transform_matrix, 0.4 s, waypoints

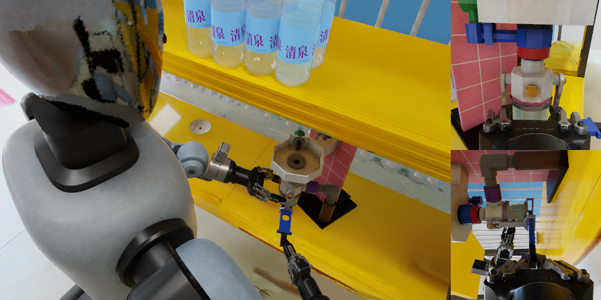R 364 -64 68, 32 95 0, -2 1 -100, 10. L 463 30 108, 64 -72 -29, -75 -67 1, 60. Camera -61 -361 924, 42 56 -71, 80 -60 0
right matrix: 0.948 -0.016 0.319 0.364 -0.319 0.009 0.948 -0.064 -0.018 -1.000 0.004 0.068; gripper: 0.010
left matrix: 0.194 -0.747 0.636 0.463 -0.209 -0.665 -0.717 0.030 0.958 0.006 -0.285 0.108; gripper: 0.060

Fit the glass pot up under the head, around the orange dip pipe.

right matrix: 0.948 -0.013 0.319 0.389 -0.319 0.010 0.948 -0.044 -0.016 -1.000 0.005 0.069; gripper: 0.000
left matrix: 0.194 -0.746 0.637 0.463 -0.210 -0.666 -0.716 0.030 0.958 0.005 -0.286 0.109; gripper: 0.049
